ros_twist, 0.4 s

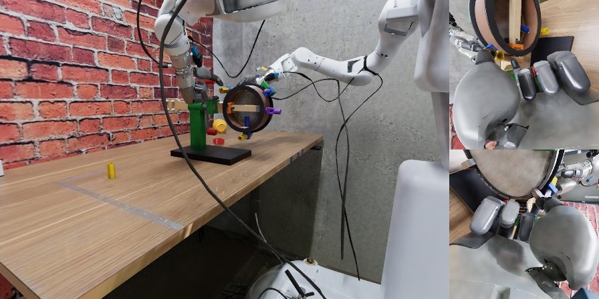R 529 -39 249, -20 96 -21, -65 3 76, 0, tips -53 -161 220, -56 -165 222, -30 -140 134, -6 -137 139, 10 -146 127. L 520 77 248, -58 -78 -23, 40 -2 -92, 35, tips -61 148 219, -60 193 219, -28 153 120, -7 157 116, 12 161 110. Camera 28 820 242, 52 -83 -22, -85 -53 0

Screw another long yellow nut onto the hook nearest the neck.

right_twist: {linear: {x: 0.000, y: 0.000, z: 0.000}, angular: {x: 0.00, y: 0.00, z: 0.00}}
right_gripper: {position: 0.000}
right_thumb: {thumb_x: 0.000, thumb_y: 0.000, thumb_z: 0.000}
right_index: {index_x: 0.000, index_y: 0.000, index_z: 0.000}
right_middle: {middle_x: 0.000, middle_y: 0.000, middle_z: 0.000}
right_ring: {ring_x: 0.000, ring_y: 0.000, ring_z: 0.000}
right_little: {little_x: 0.000, little_y: 0.000, little_z: 0.000}
left_twist: {linear: {x: 0.001, y: -0.014, z: 0.000}, angular: {x: -0.03, y: 0.70, z: -0.03}}
left_gripper: {position: 0.038}
left_thumb: {thumb_x: 0.000, thumb_y: 0.000, thumb_z: 0.000}
left_index: {index_x: 0.000, index_y: 0.000, index_z: 0.000}
left_middle: {middle_x: 0.000, middle_y: 0.000, middle_z: 0.000}
left_ring: {ring_x: 0.000, ring_y: 0.000, ring_z: 0.000}
left_little: {little_x: 0.000, little_y: 0.000, little_z: 0.000}
